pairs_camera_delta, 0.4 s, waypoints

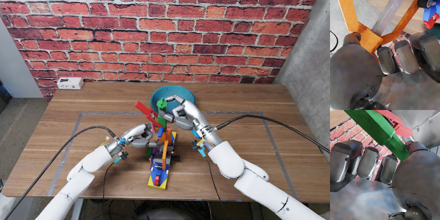R -10 -5 702, -98 -15 14, -21 74 -64, 23, tips -19 -139 246, -16 -172 247, -3 -137 150, 18 -140 143, 34 -151 127. L -12 117 844, 95 30 7, 18 -74 65, 41, tips -48 141 239, -47 189 238, -19 146 142, 0 150 131, 19 159 122. Camera 890, 0 -66 -75

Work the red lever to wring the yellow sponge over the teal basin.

R: position x=+0 y=-3 z=-3 rotation rx=+0.0 ry=-0.1 rz=+0.1 grip=-23 index index_x=+0 index_y=+0 index_z=+0 middle middle_x=+0 middle_y=+0 middle_z=+0 | L: position x=-71 y=-31 z=-9 rotation rx=+0.2 ry=-1.8 rz=+0.6 grip=+3 thumb thumb_x=+0 thumb_y=+1 thumb_z=+0 index index_x=+0 index_y=-1 index_z=+0
